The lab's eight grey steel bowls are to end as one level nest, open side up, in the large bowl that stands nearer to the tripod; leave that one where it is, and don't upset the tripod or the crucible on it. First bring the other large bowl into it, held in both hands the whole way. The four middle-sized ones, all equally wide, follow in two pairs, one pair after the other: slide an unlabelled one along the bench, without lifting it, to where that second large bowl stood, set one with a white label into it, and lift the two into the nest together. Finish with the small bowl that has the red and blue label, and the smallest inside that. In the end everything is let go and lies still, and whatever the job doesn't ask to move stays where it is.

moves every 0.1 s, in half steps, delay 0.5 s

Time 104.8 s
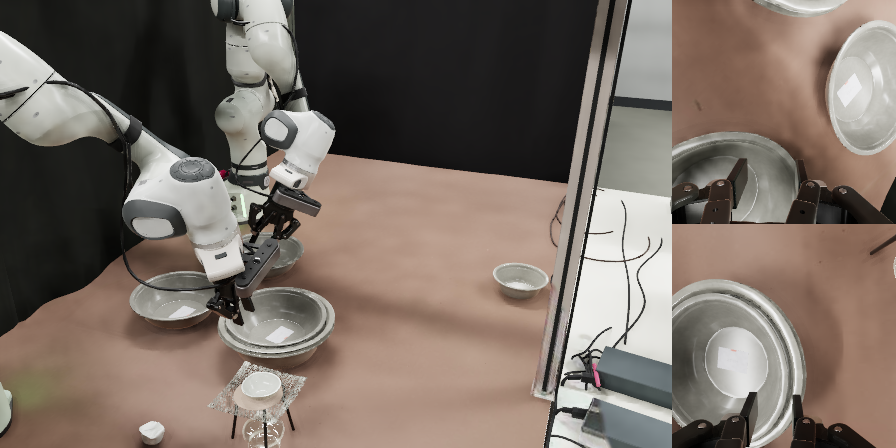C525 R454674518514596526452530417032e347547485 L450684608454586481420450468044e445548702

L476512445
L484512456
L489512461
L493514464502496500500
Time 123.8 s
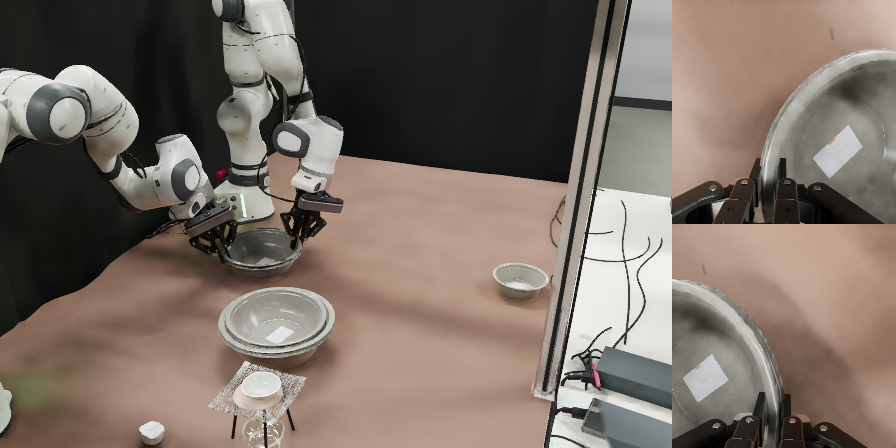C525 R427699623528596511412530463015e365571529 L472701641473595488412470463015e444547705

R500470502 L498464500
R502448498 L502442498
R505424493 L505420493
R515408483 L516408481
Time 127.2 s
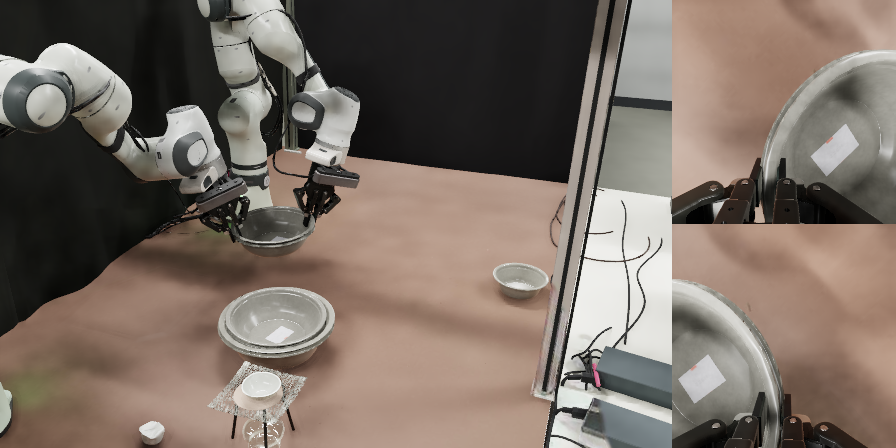C525 R437680615526596511412529463015e363562519 L482680633472595489412470463014e433545709

R507482396502484500490 L495486420499484504490
R507484396502484500490 L495490420499484504490
R509488396502484500490 L495492420499484506490
R509488398502484500490 L495494420499484506490
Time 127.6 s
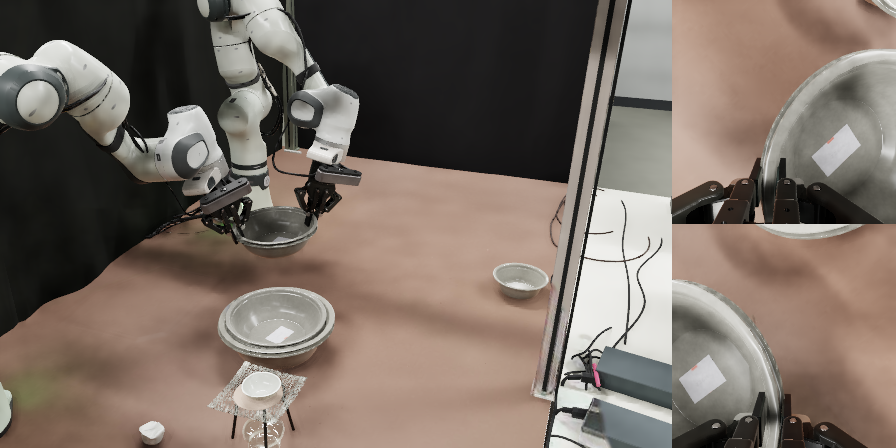C525 R440677606526596513415529456015e361559514 L483678628475596487415472456015e433545709

R509490398502484500490 L495494420499484506490
R509492398502484500490 L495496420499484506490
R509494398502484500490 L493496419499484506490
R509494400502484500490 L493498419497484504490
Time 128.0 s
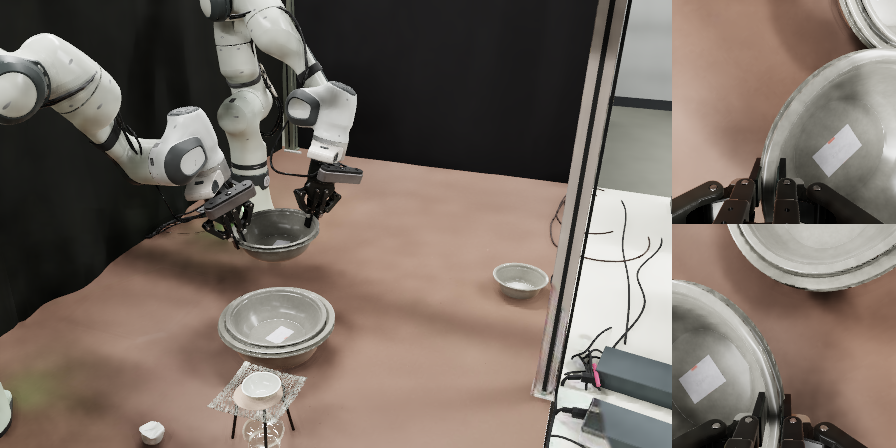C525 R442674595525596515419529449015e359555507 L483675620477596485418472449015e436545707

R509496400502486500490 L495500420497484504490
R508498402502486498490 L495500420497484506490
R508500404502486498490 L497502420499484506490
R510502404502486498490 L497502420499486506490
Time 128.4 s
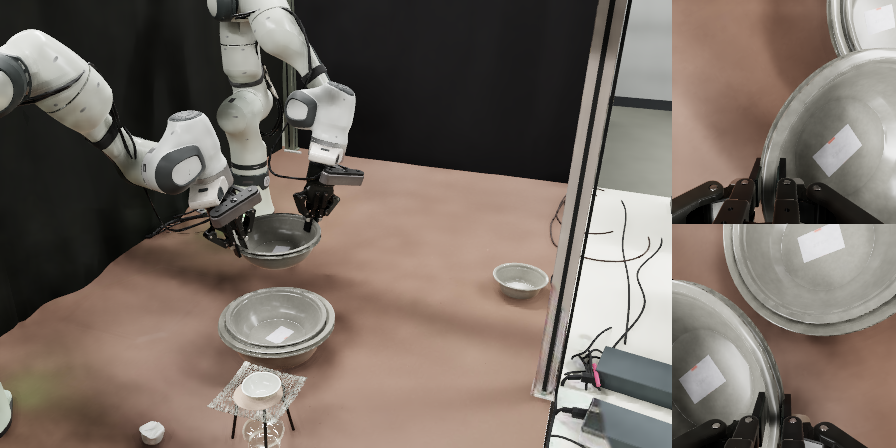C525 R445672581523596517424529441015e356551500 L483673610478596483424472442015e441546705

R510502402502486498490 L499504418499486506490
R512502403502486498490 L499504418497486506490
R514502403502486498490 L501504417497484506490
R514502403502486500490 L501506417497484506490
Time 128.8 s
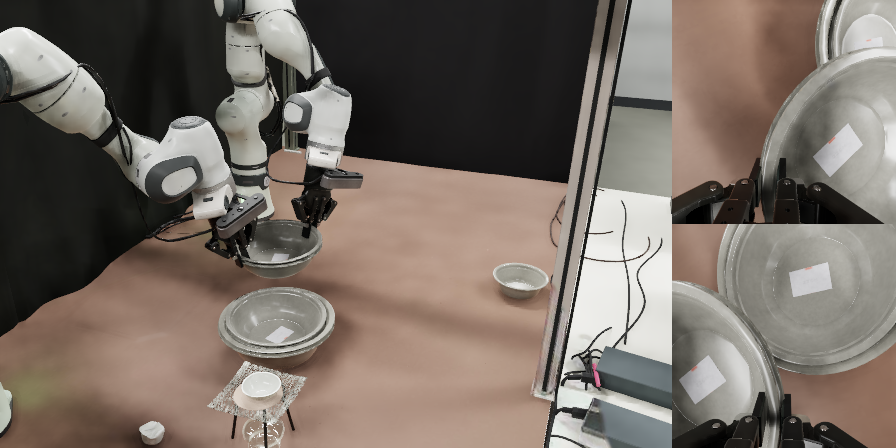C525 R447671567521596519430528434015e352549495 L483673600481596480429472435015e447548703

R514504403502486500490 L501506417497486506490
R512504405500486502490 L501506417499486506490
R512504405500488502490 L501506417499486506490
R510506406501488504490 L501508417499486506490
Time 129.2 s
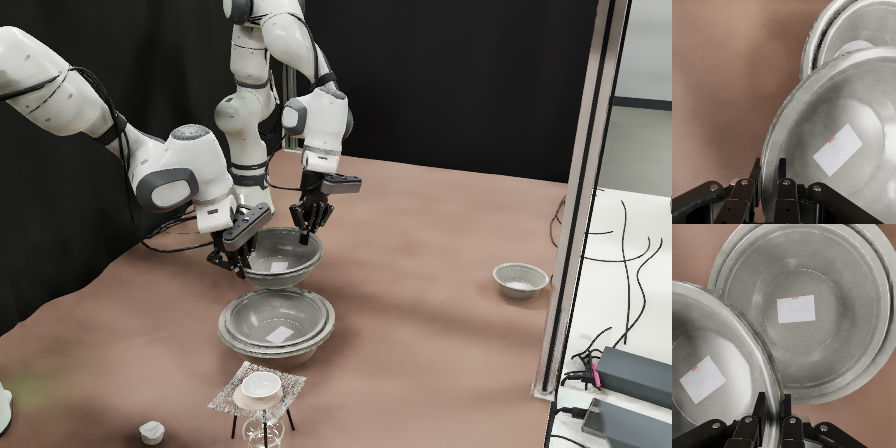C525 R450671554519596522437529428015e350548492 L482672590483596479436473428015e453550699

R509516410501488504490 L503518419499486504490
R508528412501490504490 L502530423499486504490
R507548430501492504490 L506550436499490504490
R504564446501496504490 L508566449499492504490
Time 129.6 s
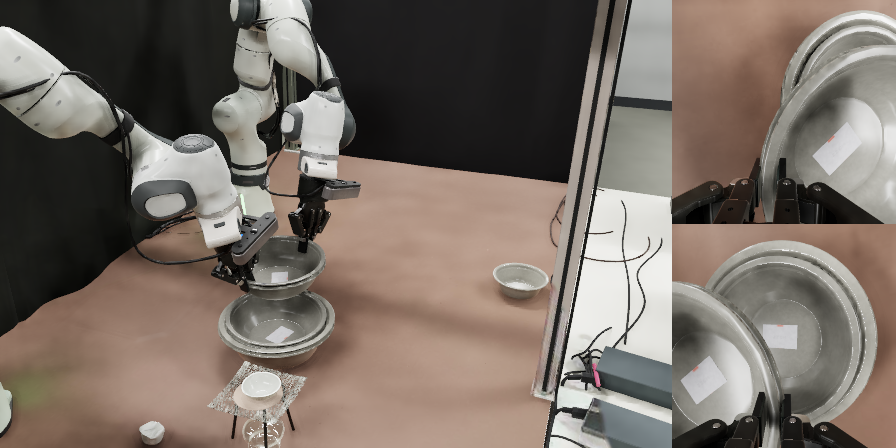C525 R453671541518595524445530422015e348547489 L481672580484596477443472423015e458553695

R502572466 L512572468
R504572480 L516572481
R504562491 L521560488
R505550497 L522548492
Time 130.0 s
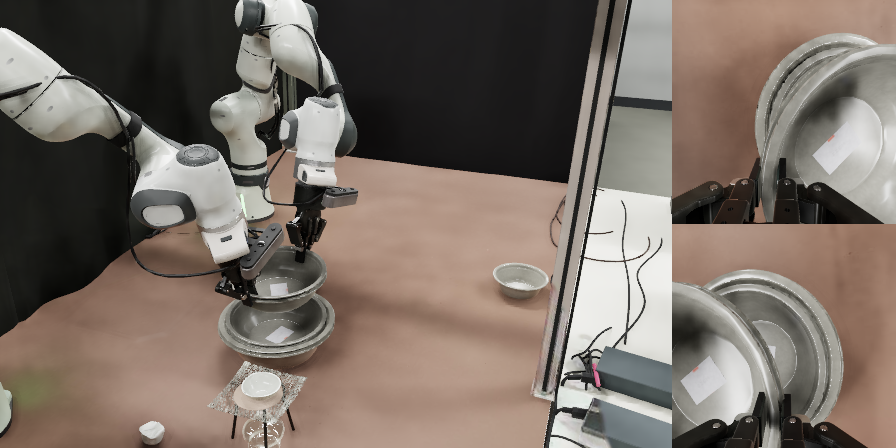C525 R456672528516595525452530417015e349547487 L480674570486596475450471418015e461557689

R504534499 L522530494
R504522501 L521518496
R504514501 L521510498
R504512501 L521508498
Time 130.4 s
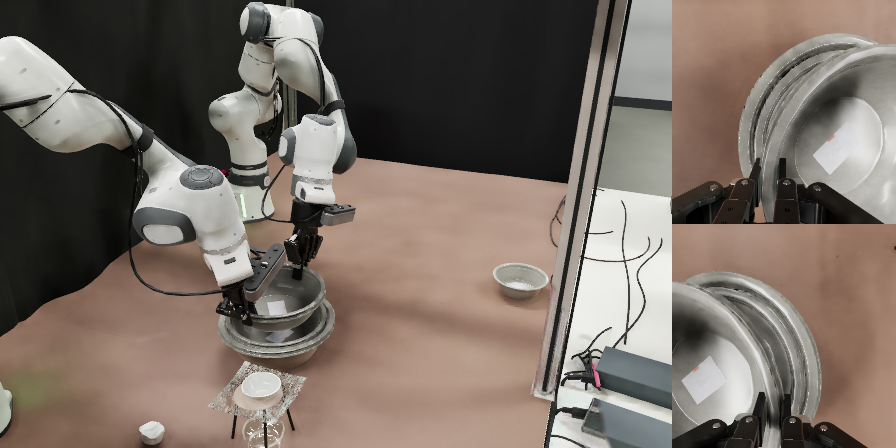C525 R456680523514596525454529416015e353549487 L479682565486596474453471417015e465562683

R502512500502504500516 L519508497500500500516
R500510502502504502516 L514506499500500500516
R498508502502502502516 L510504500500500500516
R494508501500500502507 L508498500500500500509
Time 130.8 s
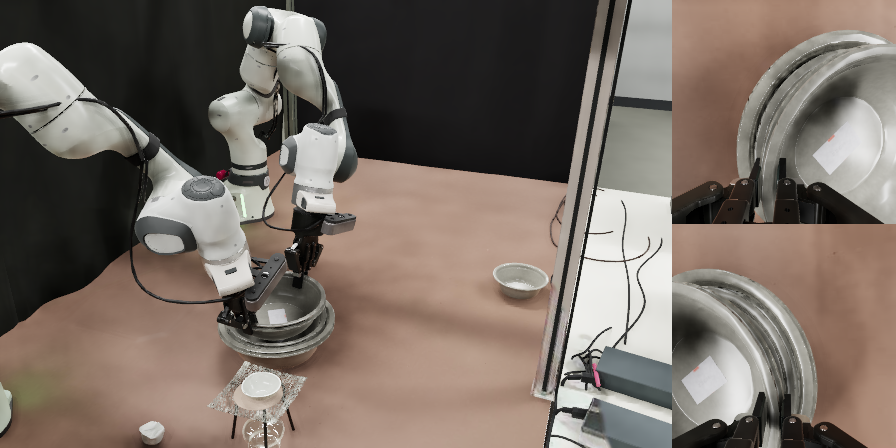C525 R456684522514596525454529416015e357550488 L479686565485596474453470417015e467564681

R488512500 L508496500
R488512498 L508496501
R488512498 L504498503
R491508496 L501498504
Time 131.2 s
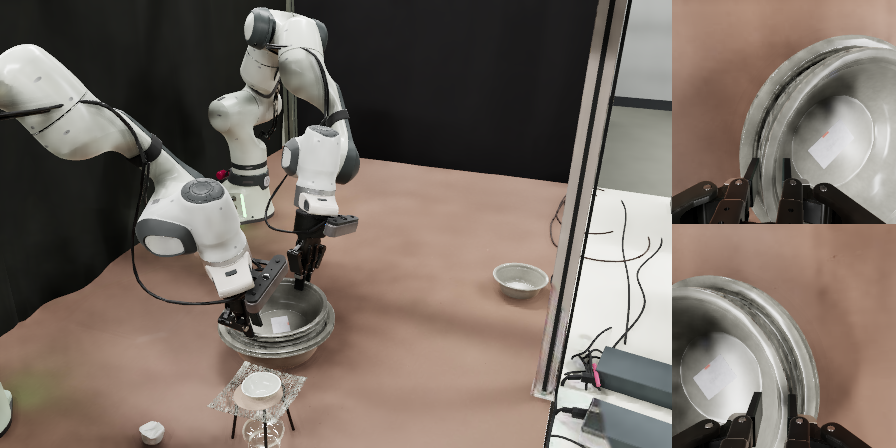C525 R458684522516595526453530417028e357550488 L480687564485596475453471417026e468565681

R493504497 L499500506
R494500497 L499500506
R494498497 L499498504
R493480493 L502480509
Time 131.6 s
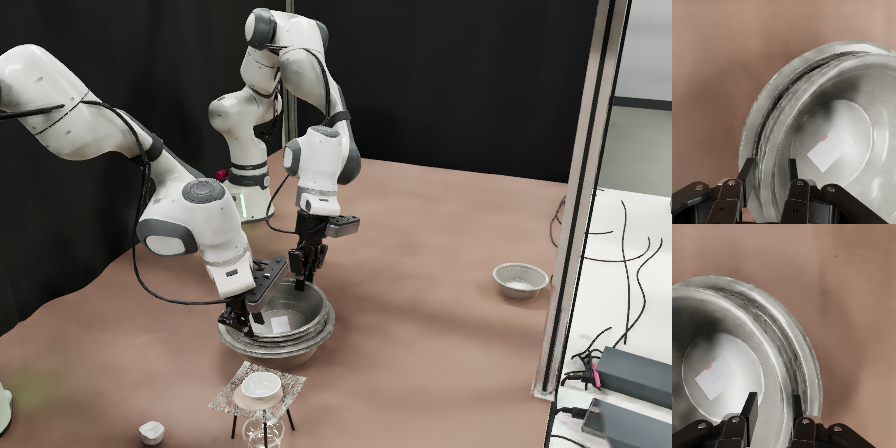C525 R457685523515595526452530417031e358550488 L481687564485595474453470417031e468566680

R490462488 L506462513
R487438481 L509438518
R482418476 L512420525
R477416473 L507418528
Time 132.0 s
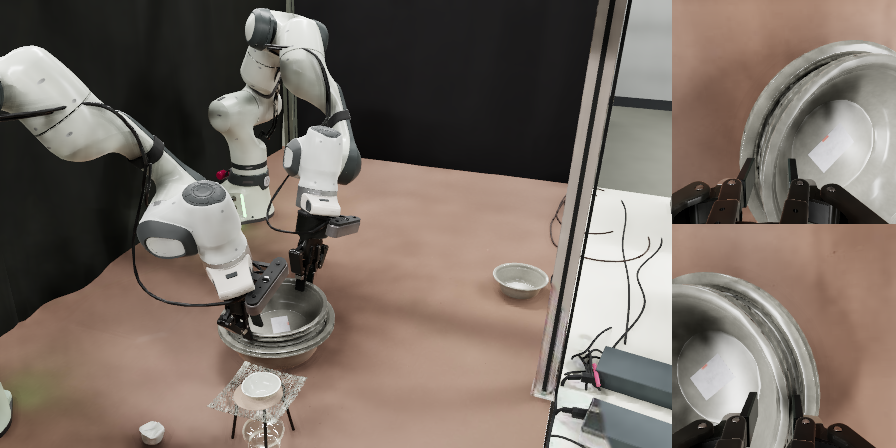C525 R457686523515595526452530417031e358550488 L481687564485596474453470417031e468565680

R475420473 L503422527
R476444477 L496448524
R479468482 L490472519
R483486485 L489490516
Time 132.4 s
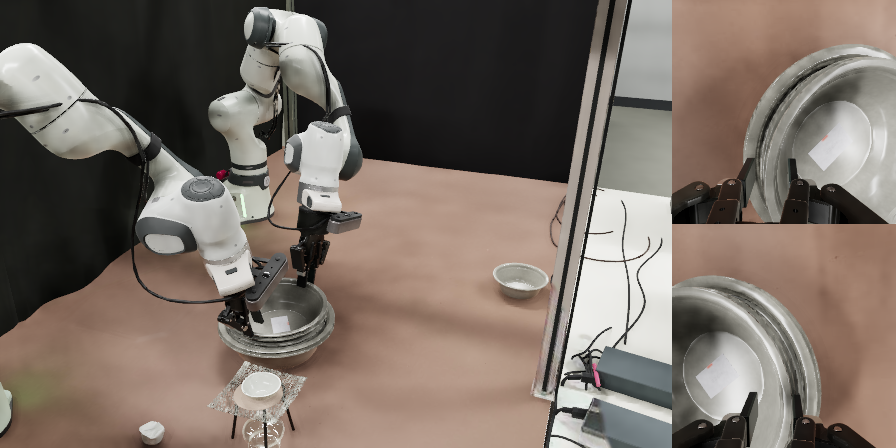C525 R457682522516595526453530417031e356549487 L483684565486596475452471417031e467564682

R484494487499502506500 L487498516
R488496488 L487498514
R490494488 L489498514
R494492489 L492496511
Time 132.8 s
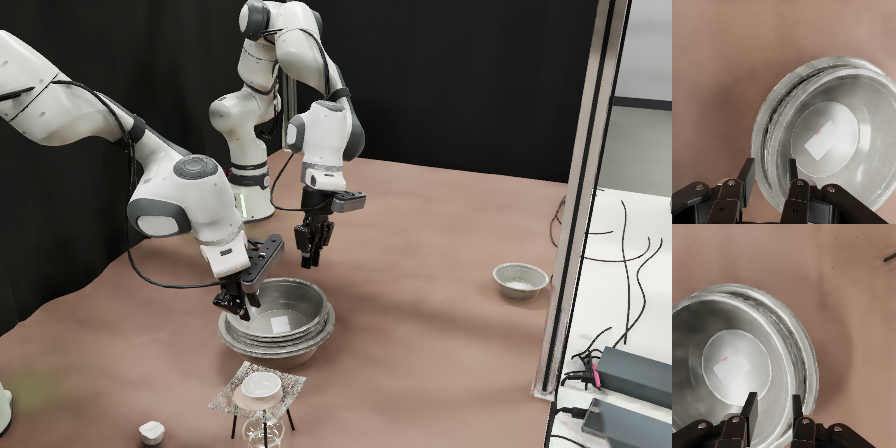C525 R456672520517595526454531417031e348547485 L485673566487596475452472417031e464560686

R495492493 L496496509
R498494498 L499494504
L500496500
hold
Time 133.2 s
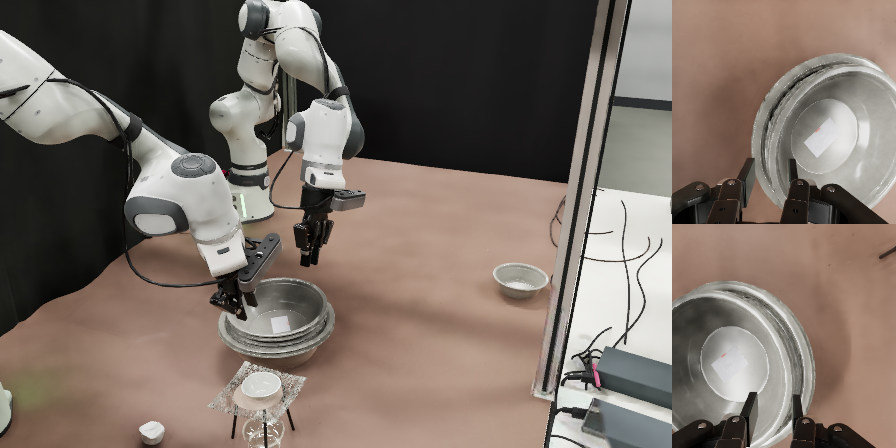C525 R455672520515595526453530417031e347546485 L484673567486596475452471417031e463559687

hold
L501502496
L501502496
L501502496
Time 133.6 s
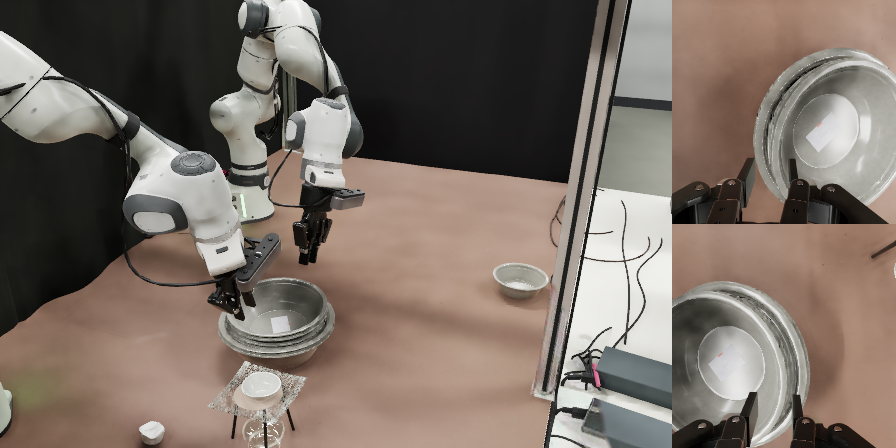C525 R454671518514596526452530417031e346546485 L483673569485596475453471417031e463558688

L501502496
hold
hold
R499494484500504500514 L521504506498496502513
R496486465500510498514 L540508516498490502513
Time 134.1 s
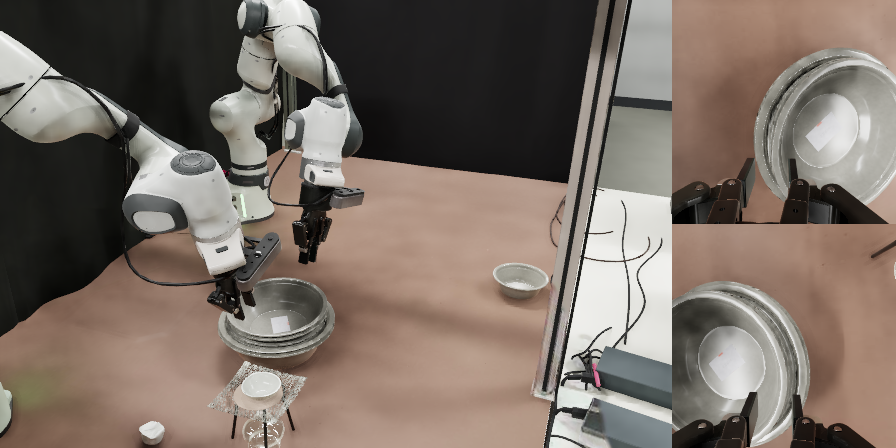C525 R454671518514596526452530417031e346546485 L483672569485596475453471417031e463558688

R494478444502516498510 L564512526498484502511
R491470429503520496500 L581514536498480502500
R490464423503524496500 L586514539498478502500
R489462421505524497500 L586514541496476501500
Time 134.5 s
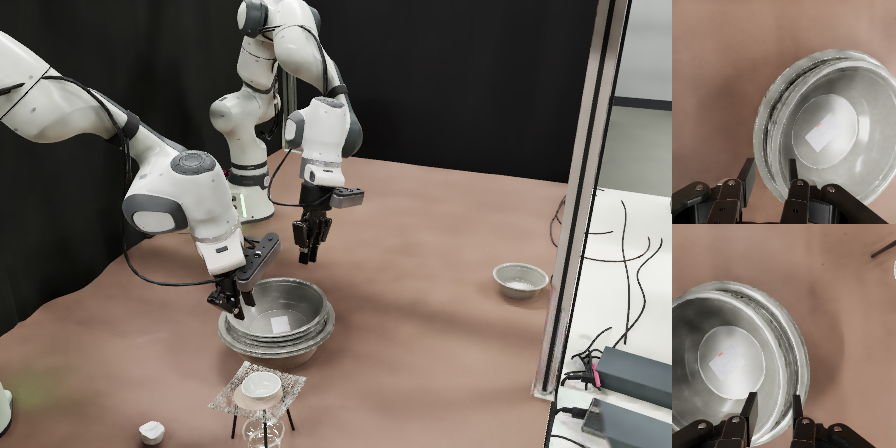C525 R454671518514596526452529417033e345546484 L483672568486596474453471417033e463558688

R488464422505526497500 L584512540496476499500
R490466421505526497500 L582512540498476500500
R492470423505526497500 L582512540498476500500
R494474422503526496500 L582510538498476502500
